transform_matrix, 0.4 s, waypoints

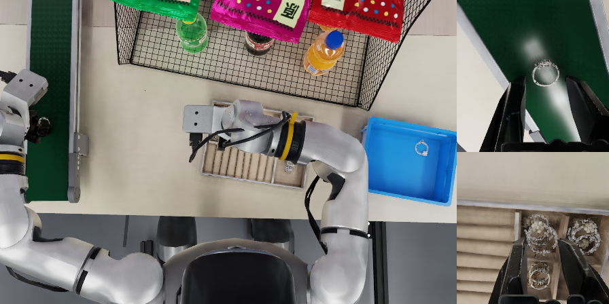R 260 21 39, 1 21 -98, 100 -10 -1, 26. L 265 367 89, 10 -6 -99, -42 -91 1, 32. Camera 142 14 866, 9 -1 -100, 0 -100 0
right matrix: 0.097 0.995 0.009 0.260 0.972 -0.097 0.214 0.021 0.214 -0.013 -0.977 0.039; gripper: 0.026
left matrix: 0.900 -0.423 0.103 0.265 -0.419 -0.906 -0.057 0.367 0.118 0.008 -0.993 0.089; gripper: 0.032

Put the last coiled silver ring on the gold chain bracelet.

right matrix: 0.097 0.995 0.008 0.259 0.974 -0.096 0.206 0.020 0.206 -0.013 -0.978 0.037; gripper: 0.041
left matrix: 0.897 -0.425 0.118 0.269 -0.420 -0.905 -0.067 0.365 0.135 0.011 -0.991 0.086; gripper: 0.030
